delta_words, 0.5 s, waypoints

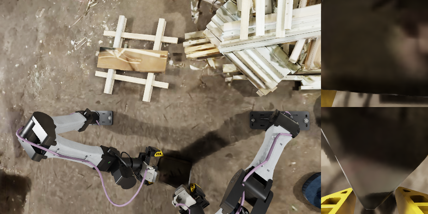R -140 858 -289, -41 77 50, 77 -1 64, 42. L -271 861 -202, 65 75 -15, -25 2 -97, 93. Camera 883, -29 96 6, 96 29 0

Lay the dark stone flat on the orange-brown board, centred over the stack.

R near 1 tipaway 0 close 12 L right 6 up 6 near 3 tipnear 1 tipright 1 close 6
